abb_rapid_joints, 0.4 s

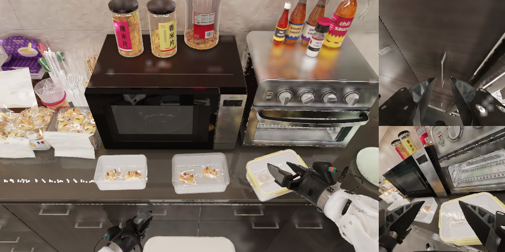R joints -145 -19 137 -123 97 22 5, 448 -270 177, 80 49 -34, 34 -85 -40, 76. L joints 98 -38 -47 -93 -136 2 -25, 396 145 -109, 81 -54 -22, 27 1 96, 27. Camera 0 3 854, 66 1 -75, 2 -100 1
T_ROB_R: MoveAbsJ [-144.6,-19.2,137.2,-123.1,96.7,21.6,5.4], vmax, fine, tool0;
T_ROB_R: g_MoveTo 76.0;
T_ROB_L: MoveAbsJ [97.8,-38.0,-46.6,-93.3,-136.2,2.2,-25.1], vmax, fine, tool0;
T_ROB_L: g_MoveTo 27.1;

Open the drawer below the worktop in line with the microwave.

T_ROB_L: MoveAbsJ [97.3,-38.6,-46.4,-92.8,-135.6,2.1,-25.0], vmax, fine, tool0;
T_ROB_L: g_MoveTo 0.0;
